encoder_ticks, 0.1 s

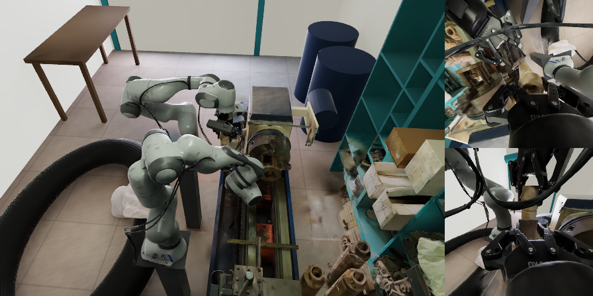R joints 3 -7 21 -150 87 92 38, 244 93 637, -42 90 -11, 91 42 -1, 49. L joints 12 -63 -32 -148 -26 88 -75, 227 147 693, -2 4 -100, -94 33 3, 61. Camera 303 -902 1706, -6 69 -72, 100 9 0
2082,1968,2292,337,3043,3098,2476,49,2179,1330,1683,366,1752,3048,1199,61

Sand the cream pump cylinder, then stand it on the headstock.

2087,1965,2297,336,3052,3106,2480,9,2179,1330,1683,366,1752,3048,1199,22
